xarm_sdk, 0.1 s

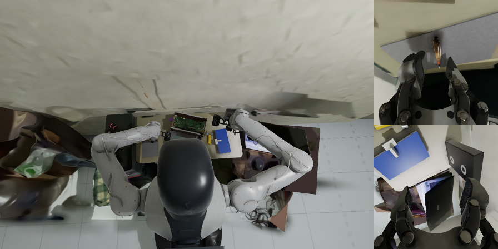R 420 -302 191, 26 1 -97, 93 -28 25, 84. L 385 234 14, 4 18 -98, -98 21 0, 33. Camera 70 -22 1280, 31 0 -95, -5 -100 -2
right.set_servo_cartesian([420.1, -301.6, 191.1, 165.6, -4.6, 74.5])
right.set_gripper_position(593)
left.set_servo_cartesian([384.8, 233.7, 14.4, -179.9, 10.8, -102.3])
left.set_gripper_position(232)

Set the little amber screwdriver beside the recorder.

right.set_servo_cartesian([420.0, -301.8, 191.0, 165.7, -4.6, 74.5])
right.set_gripper_position(600)
left.set_servo_cartesian([384.0, 235.7, -6.6, -180.0, 10.8, -99.8])
left.set_gripper_position(241)
